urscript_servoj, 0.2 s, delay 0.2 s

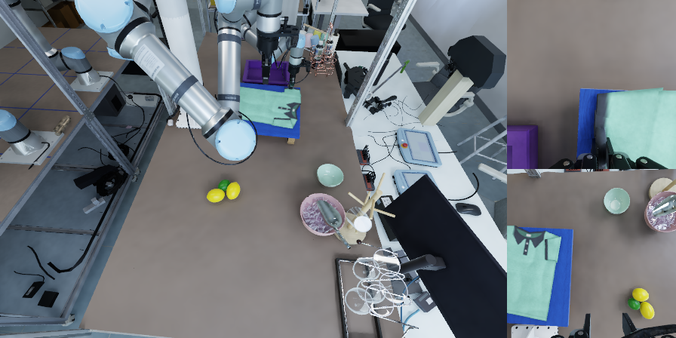R joints 75 -44 134 -166 132 22, 421 -366 523, 0 0 -100, -1 -100 0, 42. L joints -47 -134 -78 -94 -122 -53, 600 196 112, 0 0 -100, 0 -100 0, 12. Camera 416 -1127 1000, -3 57 -82, 100 6 1
servoj([1.3062, -0.7633, 2.3464, -2.8897, 2.2975, 0.3876]) # right
rq_move(132) # right
servoj([-0.8206, -2.3360, -1.3656, -1.6344, -2.1223, -0.9233]) # left
rq_move(220) # left

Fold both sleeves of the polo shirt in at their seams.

servoj([-0.8139, -2.3131, -1.5010, -1.5891, -2.0403, -0.9245]) # left
rq_move(255) # left
